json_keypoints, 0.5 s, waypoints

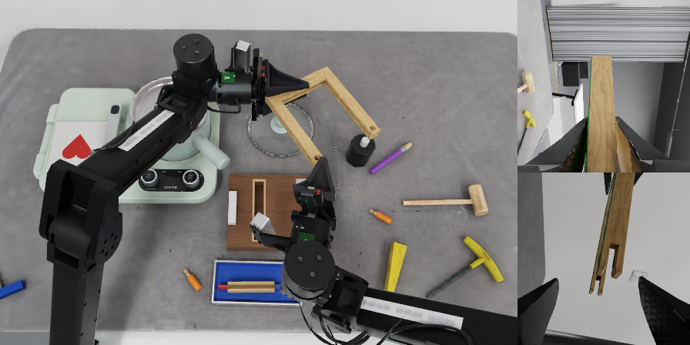R 294 -107 255, 97 -26 -5, 10 18 98, 62. L 459 -74 259, 1 -100 0, 1 0 100, 18. Camera 8 12 849, 44 -2 -90, 1 -100 3
{"right": {"points": [178.5, -76.0, 260.9, 290.3, -114.3, 215.0, 298.3, -99.3, 295.2]}, "left": {"points": [457.5, 46.1, 259.2, 458.9, -73.9, 277.8, 458.6, -73.8, 239.9]}}

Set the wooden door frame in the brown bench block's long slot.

{"right": {"points": [183.8, -38.1, 264.1, 300.0, -66.6, 221.9, 301.2, -65.0, 304.0]}, "left": {"points": [457.6, 45.9, 259.2, 458.8, -74.1, 268.8, 458.6, -74.1, 248.8]}}
